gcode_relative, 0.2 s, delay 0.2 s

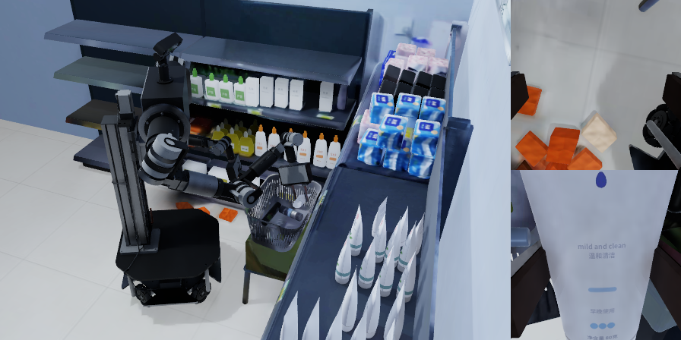R 647 -187 -364, 21 -37 -90, 84 -41 36, 47. L 386 289 -614, 21 -6 -98, -26 -96 0, 74. Base. Head -27 39. Camera 287 -1870 966, 7 82 -56, 100 -9 0

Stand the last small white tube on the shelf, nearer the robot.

T1 G91 G1 X1.7 Y-28.9 Z43.1 A-1.3 B-9.7 C-7.3 S38.9
